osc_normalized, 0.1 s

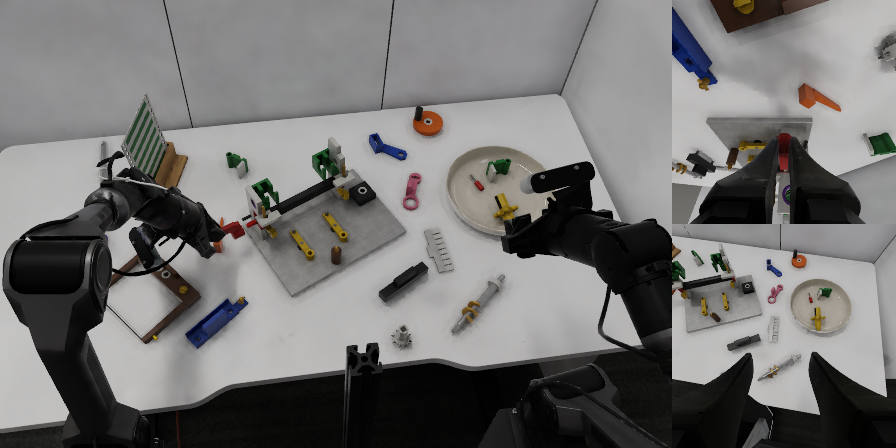R 195 -273 300, 69 15 -71, 20 -98 -1, 50. L 361 181 93, 22 -45 -87, 90 44 0, 8. Camera -291 43 1039, 57 -6 -82, -10 -99 0

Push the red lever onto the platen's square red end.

[0.000, 0.000, 0.000, 0.000, 0.000, 0.000, -0.02, 0.010, -0.003, -0.016, 0.000, 0.000, 0.006, 1.00]
